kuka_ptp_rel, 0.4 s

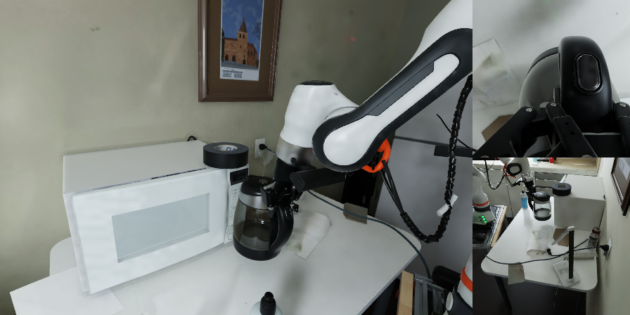R joints -5 -18 10 -157 -7 151 35, 433 26 228, 19 -7 -98, 41 91 2, 41. Camera 191 545 551, 58 -76 -30, -79 -61 4

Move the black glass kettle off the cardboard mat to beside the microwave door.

PTP_REL {A1 1.12, A2 4.55, A3 5.97, A4 5.20, A5 -1.62, A6 -2.06, A7 9.63}
GRIP(0.7)
